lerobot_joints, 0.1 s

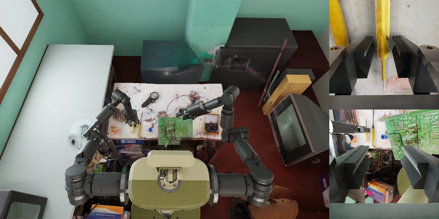R joints -38 92 84 -102 50 128 50, 421 -82 297, 13 57 -81, -3 -81 -58, 40. L joints -137 -86 137 -63 145 -96 -35, 492 251 17, 0 0 -100, 7 100 0, 24. Camera -141 26 1375, 49 -1 -87, 1 -100 1
{"right_j1.pos": -38.4, "right_j2.pos": 92.4, "right_j3.pos": 84.1, "right_j4.pos": -102.4, "right_j5.pos": 49.9, "right_j6.pos": 128.1, "right_j7.pos": 50.2, "right_grip.pos": 52, "left_j1.pos": -137.0, "left_j2.pos": -85.8, "left_j3.pos": 137.0, "left_j4.pos": -63.4, "left_j5.pos": 145.1, "left_j6.pos": -96.3, "left_j7.pos": -34.7, "left_grip.pos": 31}

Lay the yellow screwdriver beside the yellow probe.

{"right_j1.pos": -38.5, "right_j2.pos": 92.6, "right_j3.pos": 83.9, "right_j4.pos": -102.3, "right_j5.pos": 49.9, "right_j6.pos": 128.0, "right_j7.pos": 50.2, "right_grip.pos": 54, "left_j1.pos": -138.9, "left_j2.pos": -85.5, "left_j3.pos": 136.7, "left_j4.pos": -65.3, "left_j5.pos": 143.8, "left_j6.pos": -99.2, "left_j7.pos": -35.5, "left_grip.pos": 33}
